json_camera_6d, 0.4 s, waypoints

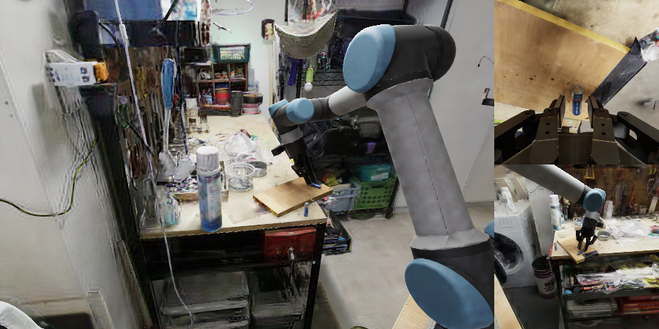R 235 52 1050, 43 89 13, 56 -37 74, 28. Camera 560, -1 -90 -44
{"arm": {"position": [0.235, 0.052, 1.050], "rotation": [-0.709, 0.243, 0.662, 0.561, -0.374, 0.739], "gripper": 0.028}}

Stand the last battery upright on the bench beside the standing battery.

{"arm": {"position": [0.235, 0.057, 1.051], "rotation": [-0.715, 0.235, 0.658, 0.560, -0.370, 0.741], "gripper": 0.028}}
